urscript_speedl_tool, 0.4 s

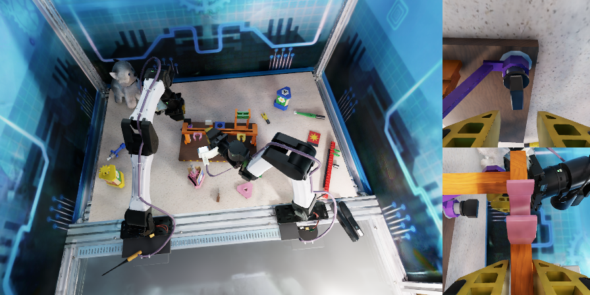R -74 835 511, -67 1 74, 0 -100 2, 14. L -193 881 630, 32 95 -3, 2 2 100, 25. Camera 982, -2 89 47, 100 2 0

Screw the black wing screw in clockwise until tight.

speedl(in_tool([0.000, 0.000, 0.000, 0.00, 0.00, 0.00]), a=5) # right
rq_move(255) # right
speedl(in_tool([0.006, -0.001, 0.000, 0.01, 0.00, 0.00]), a=5) # left
rq_move(184) # left
